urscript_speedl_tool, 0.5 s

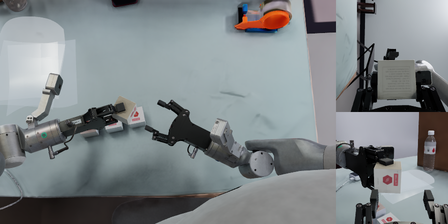R -24 799 212, -89 -14 42, 42 4 90, 60. L -114 797 224, 95 4 32, 2 -100 5, 43. Camera 985, 0 96 27, 100 0 0

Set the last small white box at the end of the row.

speedl(in_tool([0.001, -0.015, 0.012, 0.00, 0.06, 0.08]), a=5) # right
rq_move(33) # right
speedl(in_tool([0.001, 0.017, 0.023, -0.06, 0.03, -0.13]), a=5) # left
rq_move(255) # left
